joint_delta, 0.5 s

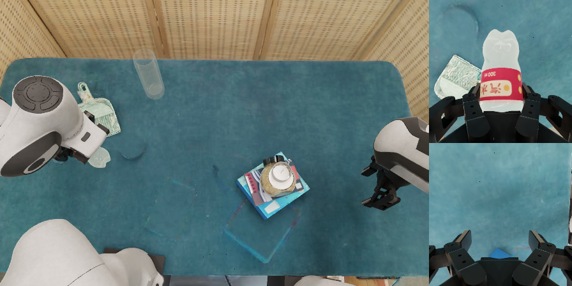R joints -14 -15 -6 -160 6 132 28, 299 -338 124, -18 18 -97, -97 12 20, 80. L joints -39 -64 72 -164 81 108 38, 308 424 147, 8 25 -97, -93 37 1, 51. Camera 79 35 871, 36 4 -93, 14 -99 1

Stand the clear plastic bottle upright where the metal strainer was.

R500500500500500500500501 L404713340438474385001475
